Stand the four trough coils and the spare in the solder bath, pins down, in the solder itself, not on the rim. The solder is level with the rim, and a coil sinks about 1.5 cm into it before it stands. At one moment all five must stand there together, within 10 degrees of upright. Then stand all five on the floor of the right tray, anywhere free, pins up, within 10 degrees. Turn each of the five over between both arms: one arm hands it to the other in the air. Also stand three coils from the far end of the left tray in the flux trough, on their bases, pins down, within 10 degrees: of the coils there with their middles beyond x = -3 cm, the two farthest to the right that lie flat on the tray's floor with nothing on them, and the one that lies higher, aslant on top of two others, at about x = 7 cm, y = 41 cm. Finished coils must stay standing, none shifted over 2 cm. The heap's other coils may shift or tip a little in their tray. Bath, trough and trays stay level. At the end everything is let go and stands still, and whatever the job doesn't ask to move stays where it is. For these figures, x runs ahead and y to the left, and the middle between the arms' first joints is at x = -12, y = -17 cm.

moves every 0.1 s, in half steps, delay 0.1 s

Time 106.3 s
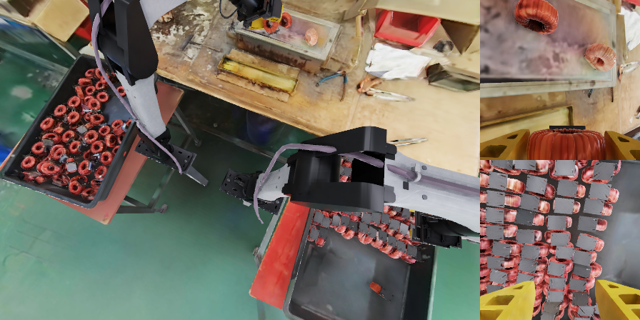C575 R604622246524597495476501403042 L523613388569571515571438467050

R402496640499458483500 L548462372367502465490
R394506633501456482500 L537442370364508468490
R393518627508452488500 L522428377371512474490
R396524623515446493500 L511422387380516479490
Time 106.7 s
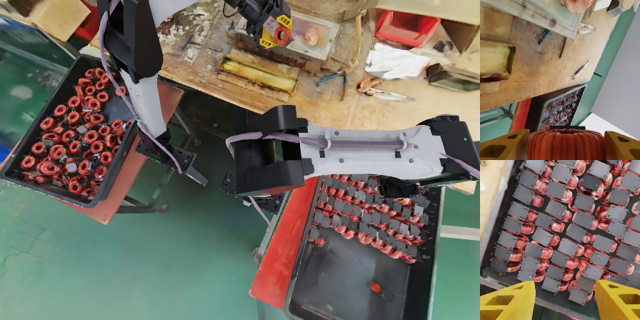C575 R589621271534594502502501400042 L530610373581555480558419513050

R408518629528434507500 L503436411403516486490
R415510641538420515500 L498446430424516489490
R416490651552410522500 L503476463451508499490
R409476661563404526500 L509504487469502505490
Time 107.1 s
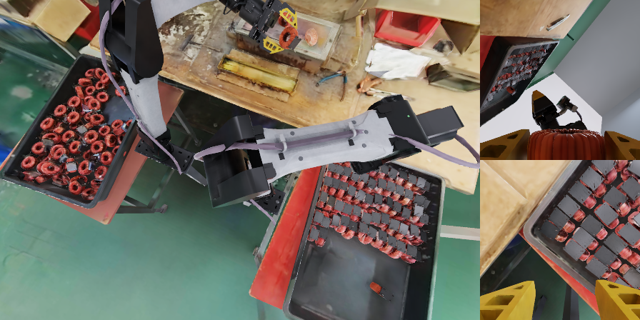C575 R573624292527593524537513408042 L532602362584532456552429547050

R408448662574402525500 L510510493481502507490
R410420663584404520500 L507506492486502504490
R409392655596410517500 L505494491491502500490
R404376646603416518500 L504486489493504499490
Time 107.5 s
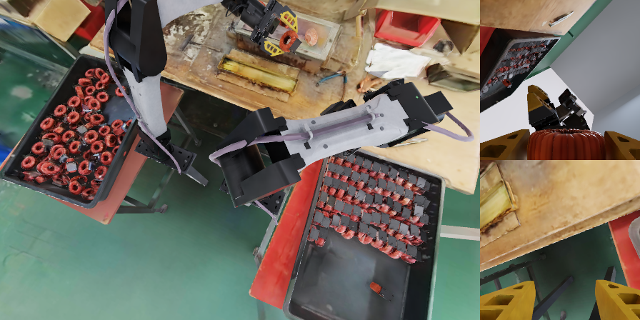C575 R560620313491582557566547442042 L533604362583531454554434553050

R413368631604430516500 L504486489493504499490
R425366619603444514500 L504486489493504499490
R430388601585460511500 L505486491494504496490
R432410587567470511500 L505484491494504496490
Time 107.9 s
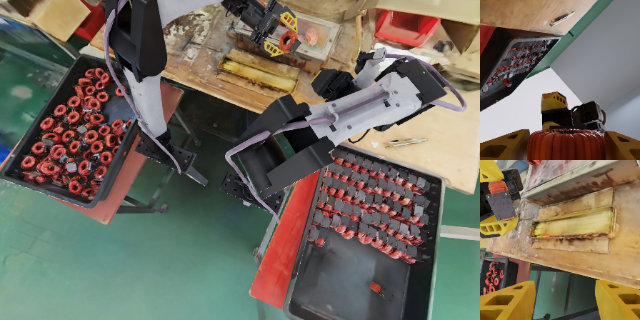C575 R549605332462549578573568493042 L533605362583531454554435553050

R432438567543480513500 L505486491494504496490
R425460548523488520500 L505486491494504496490
R434472528509492524500 L505486491494504496490
R442480514501494526500 L505486491494504496490
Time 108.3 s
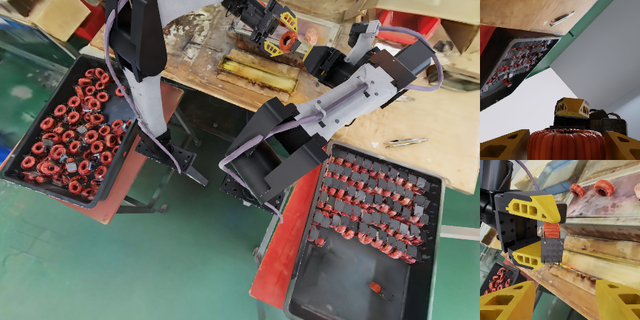C575 R543598345455531584576563517042 L533605362583531454554435553050

R469498504497498521500 L505486491494504496490
R487512500494502516500 L506486493494504496490
R488508497496500511500 L504486494495502498490
R488504497497500508500 L502486495
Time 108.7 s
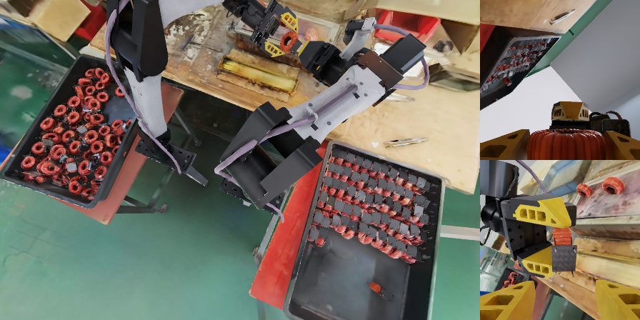C575 R541598347454529584571569515042 L533605361583530453554435553050

R486502498499498507500 L500488496
R485502496501498506500 L500488496
R485502496 L501488497
R485502496 L500488496
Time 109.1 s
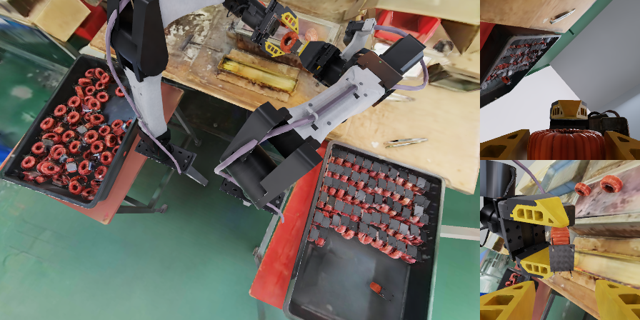C575 R541599347454530584570570514042 L533605361583530453554436554050

R485500496 L500488496
R485498496 L500488496
R486494498 L501488497
R488490497 L501488497
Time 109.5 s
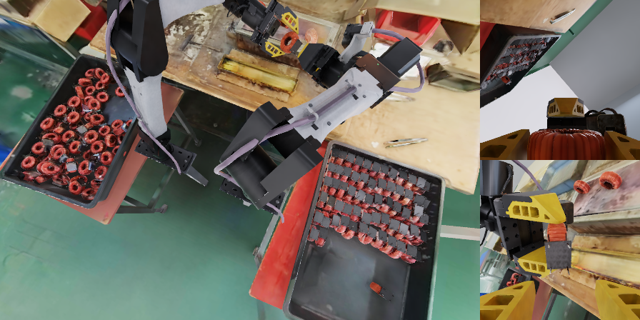C575 R541600347454530583569571513042 L534605361583530453555436554050

R488490497 L501488497
R488490497 L501490497
R488490497 L501490497
R488490497 L499492498
R488492499 L499492498
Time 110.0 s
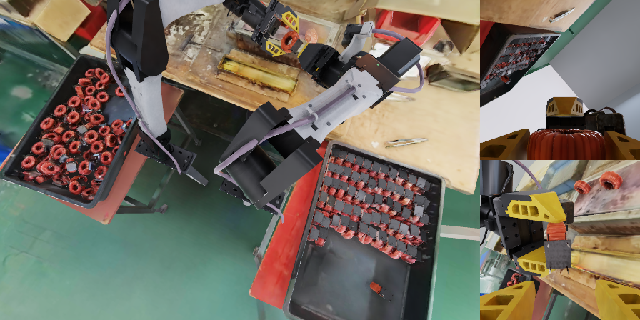C575 R541600347454530583569571513042 L534604361583530452554436554050

R491494500 L499492498
R494498501 L499494498
R496498502 L499492498
R496500502 L499494498
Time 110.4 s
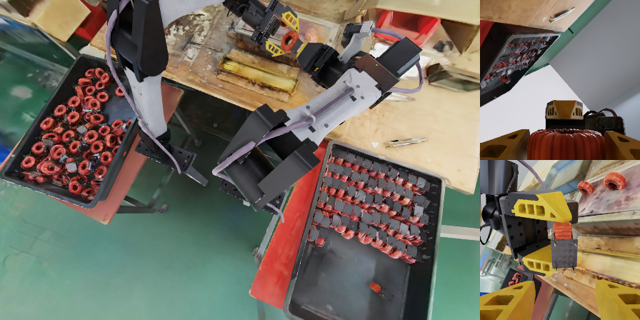C575 R540599346453528583569571514042 L534604361583530452554436554050

R496500502 L499492498
R496500502 L499494498
R496500502 L499494498
R496500502 L499494498
L499494498
L499492498
L499494498
L499494498
L499496498
L499496498
R488506521500500500513 L500498500
R477512541500498500513 L498502501
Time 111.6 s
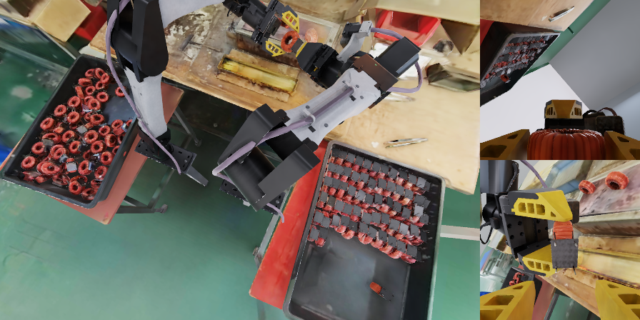C575 R540599347452528583569570516046 L534604361583529452554436554050

R464524556493500508506 L498502501
R464534565488506512500
R474534554484510514500
R487532539481512516500
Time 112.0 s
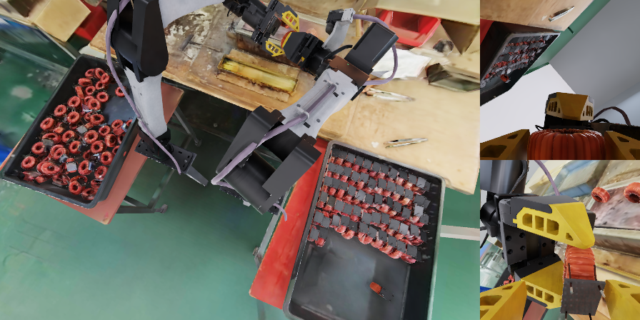C575 R532600357449524582571566524055 L534604361583529452554436554050

R502528523483512510500
R510524517487510506500
R513524514489510505500
R514522511490508502500
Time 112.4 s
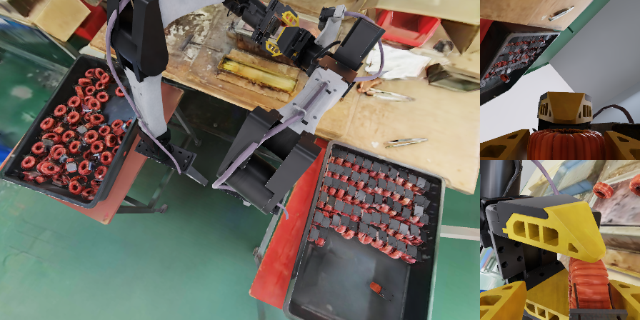C575 R530601360449526582568570520055 L534604361583529452554436554050

R511524510490506502500
R511522510492506502500
R511522510492506502500
R511522510492506502500
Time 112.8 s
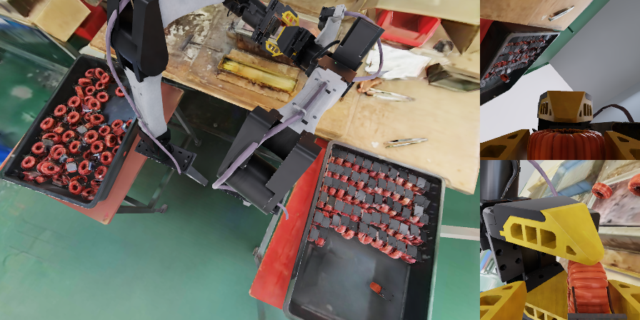C575 R530601360450526583568571519055 L534604361583529452554436554050

R513522509494506501500
R513522509494506501500
R512522508494506501500
R512522508492506502500
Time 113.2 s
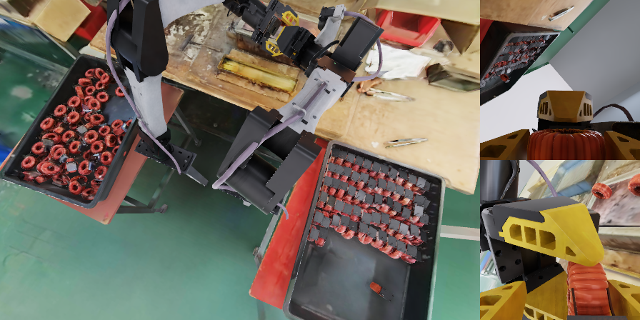C575 R530601361450526583568571519055 L534604361583529452554436554050

R512522508494504501500
R512520508494504501500
R512520508494504501500
R512520508493504499500
R512520508493504499500
R512520508493504499500
R513518509495504498500
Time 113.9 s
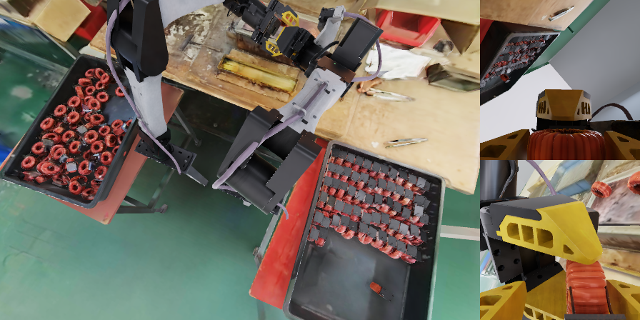C575 R530602360450526583567572518055 L534604361583529452554436554050

R513518509495504498500
R513518509495504498500
R513518509495504498500
R513516509495504498500
R513516509495504498500
R511512506497504497500
R509508505
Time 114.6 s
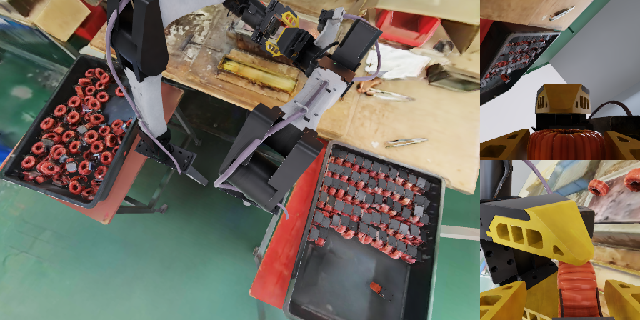C575 R530603361450527582567572517055 L534604361583529452554436554050

R509506505
R509506505
R509506505
R509506505
R509506505
R509506505
R506504504
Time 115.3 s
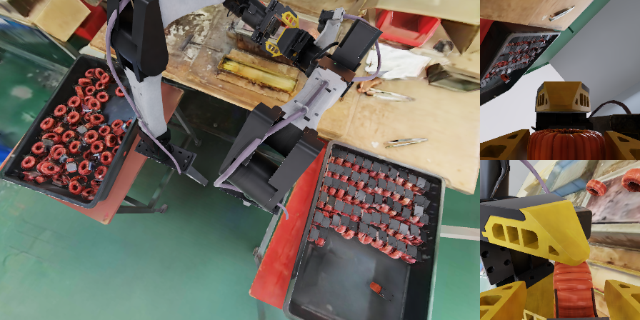C575 R531604361451528583568572516055 L534604361583529452554436554050

R505498502
R503496501
R503496501
R503496503
R503496501
R503496501
R503496501
R503496501
R503496501
R503496501
R503496501500500500460
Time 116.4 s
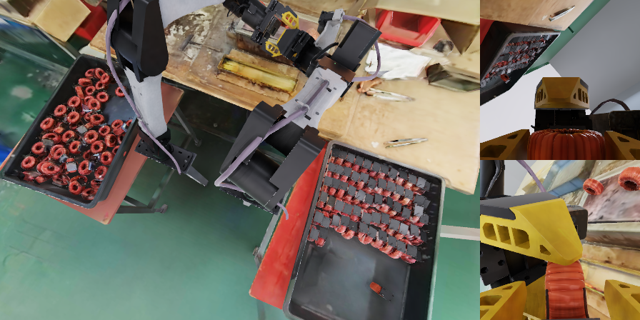C575 R531604361451528583568572515055 L534604361583529452554436554050

R503496501500500500460
R503494503502500499468
R503494503502502499481
R503496503500502500482 L502502504
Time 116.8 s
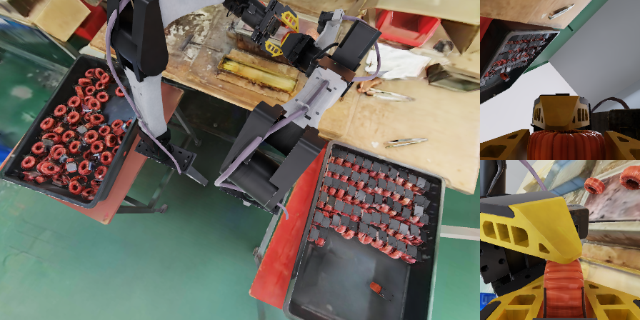C575 R531604361451528582568572516019 L533604361583528451554436555050

R505496502500502500482 L502502504
R506496504
R503496503
R503496503
R503496503
R503496503
R505496502
R505496502
R503496503
R503494503
R503494503
R503494503
R503494503
R503494503
R503494503 L501500502503498501527
R503494503 L501500502503498501527
R503494501 L500500500501498502522
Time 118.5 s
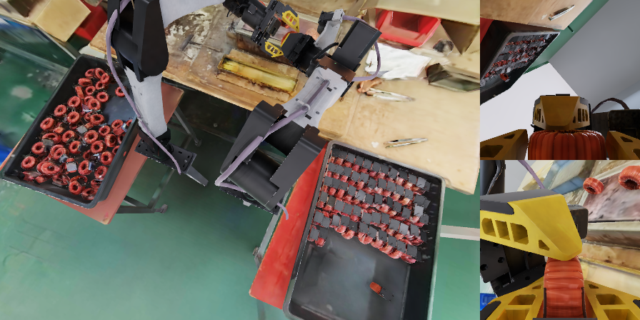C575 R531605361451529582568572515019 L534604361583529452554436555064

R498492501 L499496498
R500492496 L490490502
R500490491 L479484507
R512486474502498499490 L462480518501504497500
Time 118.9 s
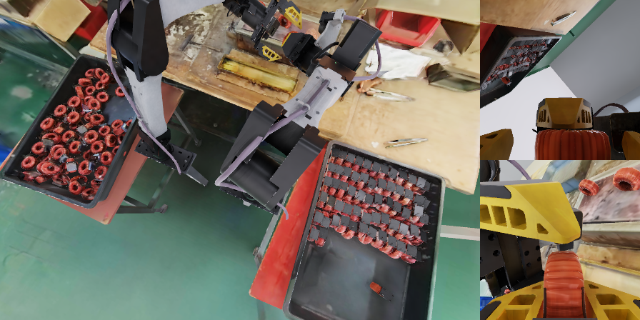C575 R532605362453530583568572513019 L533605362583531453555437555075

R522484457 L447476533506502493500
R550484442500510491490 L449490548530504488500
R568486433497518484490 L457502549550508488500
R590502423485536476490 L472528555577514495500
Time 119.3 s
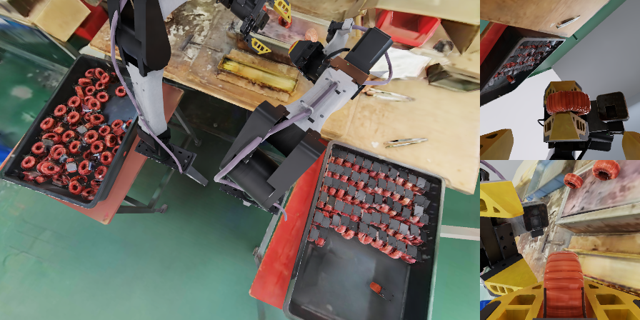C575 R538607355457536583566575501019 L525603367581536454557438554075

R610518418473550466490 L481550564597516504500
R617534401462560465490 L482560579610518513500
R620546387452566467490 L479562592616516521500
R610548367444568471490 L472550606619516529500
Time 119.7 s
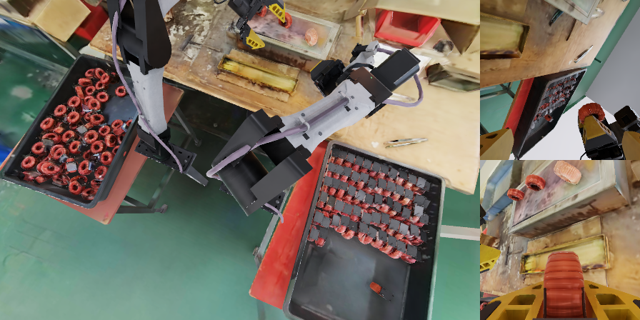C575 R553611343481552583569568474019 L523609374578553467561424521075

R600548354440568475490 L465542611617514534500
R582544339439566478490 L458524614616514541500
R569540329438564480490 L452510615614512546500
R549532321436564486490 L442494613606508552500
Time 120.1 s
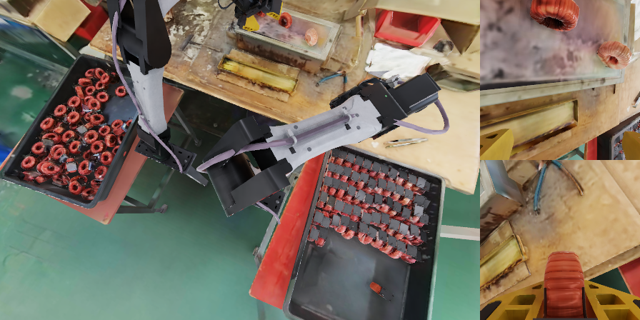C575 R569620322516576563557546431019 L521616393568573502570435471075

R533530315434562491490 L435480607601504557500
R530520314442562498490 L445488591583500552500
R534508317449562504490 L453502575568498546500
R548496323464560512490 L472524548542500533500
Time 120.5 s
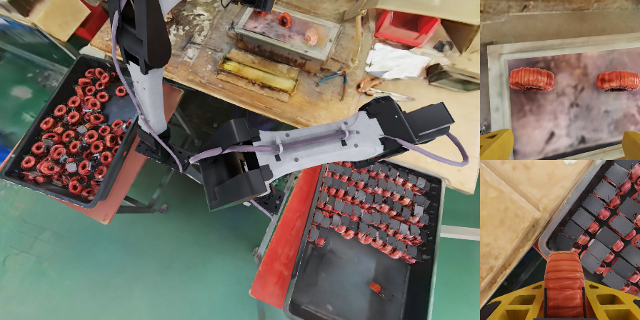C575 R577624294535590527529517406019 L515618412551576541580477445075

R564490334474558516490 L488544532523500525500
R561498333488556521490 L499546518509500515500
R550504336495554522490 L503556507499502512500
R533510335501550522490 L504538498499502507500
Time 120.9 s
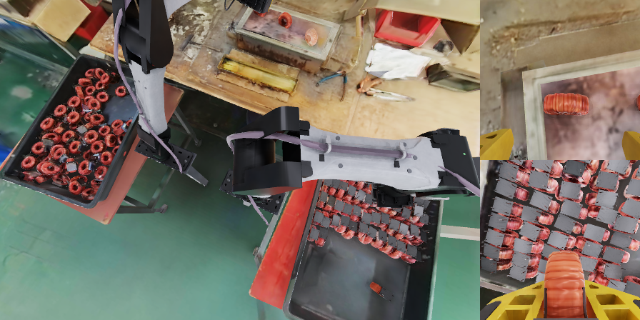C575 R588624262528596499488503401019 L513621421540572556582498443075

R521514336503548521490 L502512495501504502500
R503522335505546520490 L503500492
R493528338507544519490 L502502490
R472534341508544518490 L502502490
